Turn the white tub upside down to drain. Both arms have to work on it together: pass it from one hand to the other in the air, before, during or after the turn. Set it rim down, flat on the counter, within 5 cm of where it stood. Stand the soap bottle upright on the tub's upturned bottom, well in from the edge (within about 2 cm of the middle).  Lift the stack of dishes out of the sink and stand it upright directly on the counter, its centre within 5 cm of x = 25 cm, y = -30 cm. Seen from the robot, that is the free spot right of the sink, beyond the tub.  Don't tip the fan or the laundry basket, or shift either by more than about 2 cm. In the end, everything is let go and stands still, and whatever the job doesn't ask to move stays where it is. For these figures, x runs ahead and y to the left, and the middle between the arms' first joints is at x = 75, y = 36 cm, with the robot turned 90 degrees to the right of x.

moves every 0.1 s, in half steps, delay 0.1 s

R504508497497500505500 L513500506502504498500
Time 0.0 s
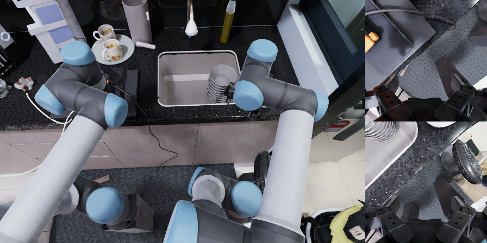C561 R554678364501600498578498438085 L430676360500600500578500437085

R505516493493498509500 L526500510503506493500
R512536484488496524500 L565498524510516484500
R514550475483494535500 L593498534513524478500
R516562471486494551500 L627500546517534469500
R511560470489494558500 L640500552519538467500
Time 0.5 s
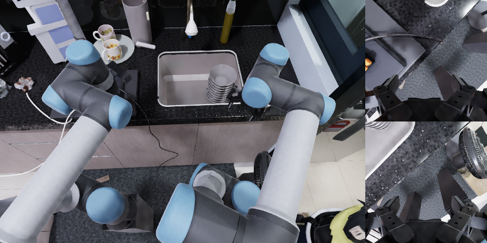C561 R557684361486599491580506440085 L442675365511599506570497429085

R510552474498500563500 L653502554522540462500
R509542480504504564500 L653500554523540464500
R511528492516510562500 L652502552519538465500
R512520498522512563500 L652502552517536467500
R521506507532520558500 L652506550516532471500
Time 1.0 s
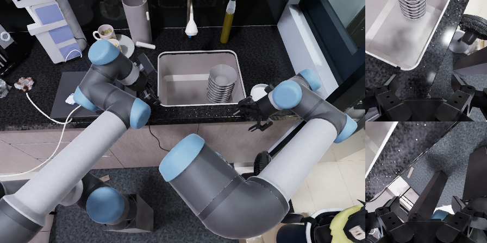C561 R560693357442581495567544440085 L476674378542590515544494410085

R527500514537526555500 L652506550516530473500
R540490522544534548500 L652508549513528478492
R549488525548536545500 L652508549511526478492
R567482526550544536500 L654510548507522483486
R577480524551548530500 L654512548508520485494
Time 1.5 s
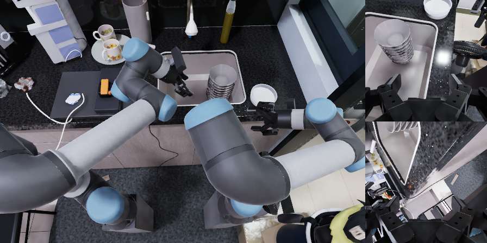C561 R569691362419548533529582451085 L511675390562577512522498403078

R596476519552556522500 L653514546504516489487
R608476515553560516500 L653516544503514491493
R620476503548564510500 L653518544501510496485
R625480494545566505500 L653518544502510498491
R613486484535558501500 L649518543500508498484
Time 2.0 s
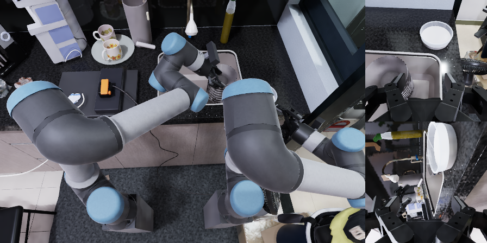C561 R593686365441515579502598483085 L545677401569572508511500401061

R600490482528552499500 L645518544500508498491
R566494483516534499500 L623518535498506498488
R544498487510524500500 L604518528500506498495
R515500495504510501500 L568514517498504500494
R506500499 L546512511
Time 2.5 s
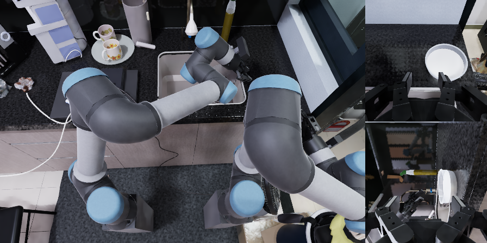C561 R611684361468501595501600499085 L573680410571571504506500400044

L521506503
L510506498
L502506498
L502506498
L502506498
L502504498
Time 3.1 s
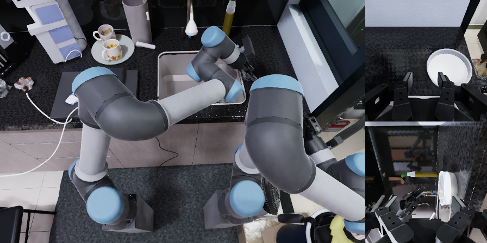C561 R611684361469500595500600500085 L577681411570571504505500400043

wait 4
L510508498
L518514499
L544532497500500498495
L564542498502500498495
L568552497502500498493
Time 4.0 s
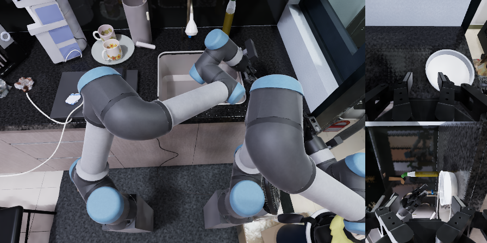C561 R611684361469500595500600500085 L581684410570571503505499400043

L557550499
L534548499
L522544500
L510532500
L506524501
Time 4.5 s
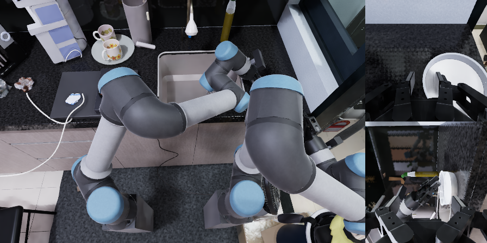C561 R611684361469500595500600500085 L592696410571571504505500400036

L502512500500500500464
L500506500500500500464
L500500500500500500465
L500500500500500500479
L500500500500500500493
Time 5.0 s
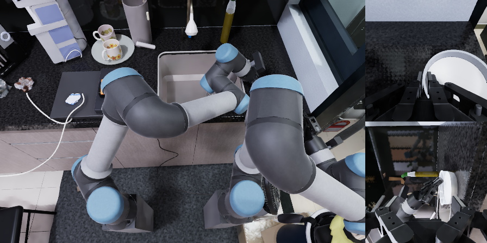C561 R611684361469500595500600500085 L593698410571571504505500400007

L500500500500500500493
L500500500500500500493
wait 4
L500492500
L500484500
L503464495
L507444493
L524432476
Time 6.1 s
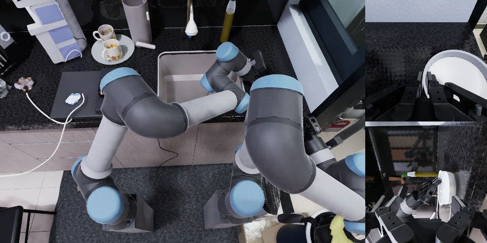C561 R611684361469500595500600500085 L593696410570571503505500400007

L538432459
L550436447
L548438448
L538452461
L526462474
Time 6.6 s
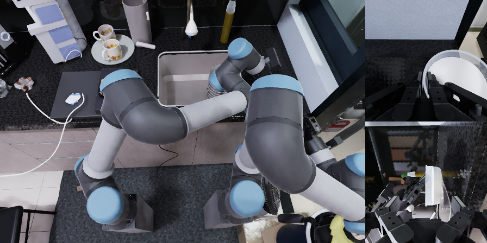C561 R611684361469500595500600500085 L602684400570571503505500400007

L511476490
L503482495
L500486500
L500486500
L500486500
L498488500
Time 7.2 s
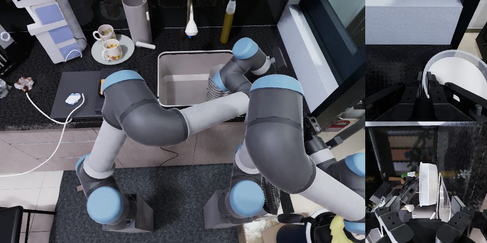C561 R611684361469500595500600500085 L604682398570571503505500400007

L498492500
L500494500
hold
hold
hold
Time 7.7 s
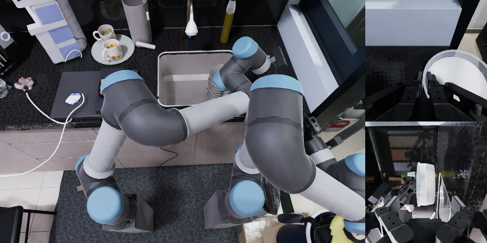C561 R611684361469500595500600500085 L604681398571571504505500400007

hold
R497502507
R496502511
R492502528500500500489
R490500538500500498489
R486502549500500498482
R486502549500500498492
R488502538500498500490
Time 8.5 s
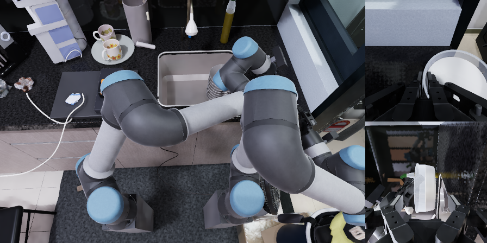C561 R609684369470500595500600500071 L604680398571571504505500400007

R492500526
R498500511500498500460
R499500504500500498460
R500498500500500498460
R500498502500500498460
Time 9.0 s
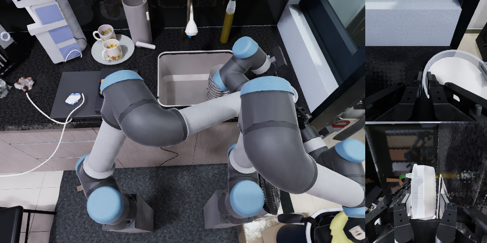C561 R608685373469500595500600500043 L604680398571571504505500400007

R500498502500500500463
R500500502500500500463
R500498500500500500463
hold
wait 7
L500502500500502500523
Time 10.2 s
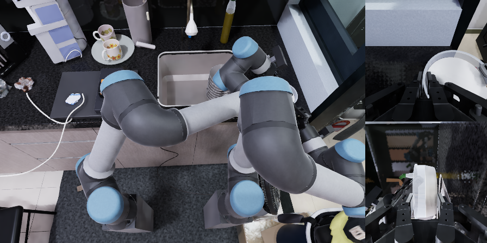C561 R608684373470500595500600500037 L604680398571571504505500400007

L500502498500502500523
L500502498498500500523
L500504500498500502513
hold
hold
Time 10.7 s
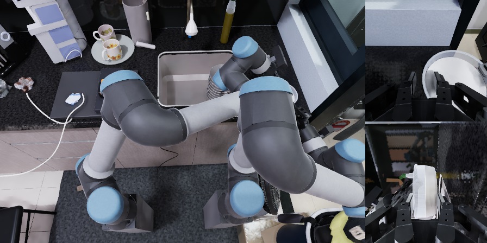C561 R608684373470500595500600500037 L604680398571571503505500400030

hold
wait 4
L498490500
L496478501
L486450504502498498500
L479430507502496498500
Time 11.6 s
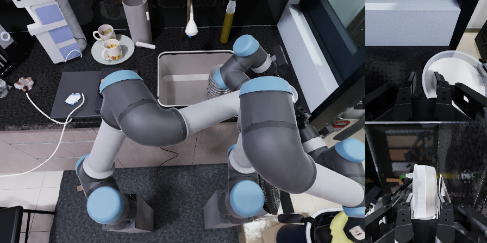C561 R608684373470500595500600500037 L604679398570571503505499400030

R500502500504500487490 L465434536503482495505
R498502498508500474490 L455454562505468495505
R496500499519500440490 L445474586507456493511
R491500497527500417490 L442480590509454491507
R491502497533500393490 L438484595509452491513
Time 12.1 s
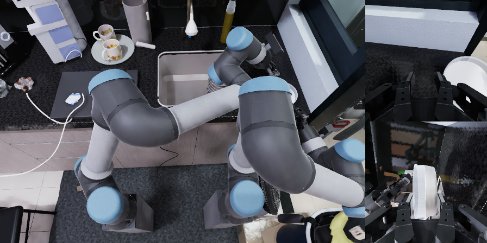C561 R608684373469500595515599505037 L597670407570569516521502402035

R489502496537500389490 L438484595509452491507
R489502496536500387490 L438484595509452492512
R489502494537500389490 L438484595509452491506
R489504496537500389490 L436488595509452491512
R491504495536500387490 L438492595507452491507
